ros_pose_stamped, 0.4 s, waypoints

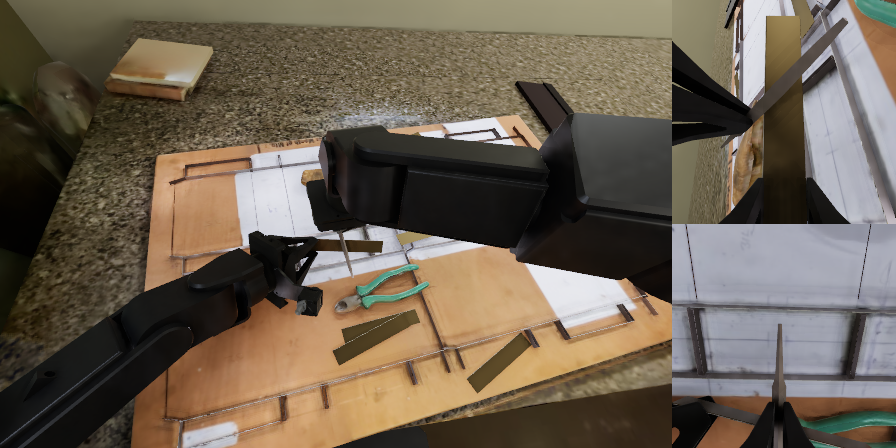R 514 51 106, 5 1 -100, 15 -99 -1, 5. L 489 101 83, 56 -74 -38, -54 2 -84, 23. Camera 284 110 506, 50 -11 -86, -9 -99 8
right_pose: {position: {x: 0.5144, y: 0.0514, z: 0.1057}, orientation: {x: -0.997, y: -0.076, z: -0.024, w: 0.005}}
right_gripper: {position: 0.0046}
left_pose: {position: {x: 0.4892, y: 0.1011, z: 0.0831}, orientation: {x: -0.428, y: 0.710, z: -0.555, w: 0.062}}
left_gripper: {position: 0.0225}

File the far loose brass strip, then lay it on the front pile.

right_pose: {position: {x: 0.5343, y: 0.0501, z: 0.1047}, orientation: {x: -0.997, y: -0.066, z: -0.031, w: -0.001}}
right_gripper: {position: 0.0000}
left_pose: {position: {x: 0.4897, y: 0.1010, z: 0.0840}, orientation: {x: -0.428, y: 0.709, z: -0.557, w: 0.063}}
left_gripper: {position: 0.0088}
